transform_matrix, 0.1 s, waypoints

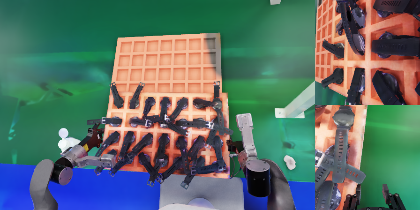R 313 -133 68, 56 5 -83, 12 -99 2, 40. L 333 409 72, 70 -24 -67, -70 -3 -72, 0. Camera 151 10 940, 32 18 -93, 6 -98 -17
right matrix: 0.819 0.121 0.561 0.313 0.111 -0.992 0.051 -0.133 0.563 0.021 -0.826 0.068; gripper: 0.040
left matrix: -0.149 -0.696 0.703 0.333 -0.971 -0.032 -0.238 0.409 0.188 -0.718 -0.670 0.072; gripper: 0.000

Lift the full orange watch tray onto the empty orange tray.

right matrix: 0.821 0.138 0.553 0.332 0.078 -0.988 0.131 -0.104 0.565 -0.065 -0.823 0.085; gripper: 0.045
left matrix: -0.209 -0.688 0.695 0.354 -0.949 -0.027 -0.313 0.377 0.235 -0.725 -0.648 0.088; gripper: 0.001
